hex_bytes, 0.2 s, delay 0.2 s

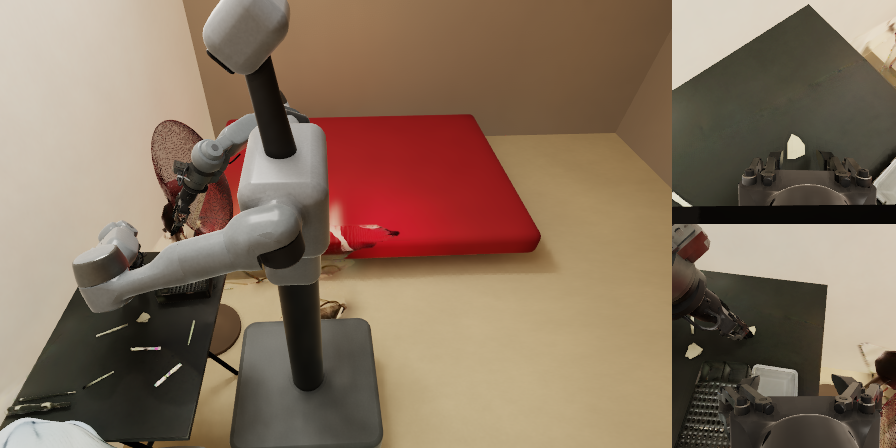R -544 946 979, -54 83 -14, -22 2 98, 89. L -674 1085 837, -28 94 18, 57 1 82, 45. Camera 1113, 0 69 72, 100 0 0

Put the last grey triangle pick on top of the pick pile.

8008008008008008000007FE7D287181080D7EC9F4
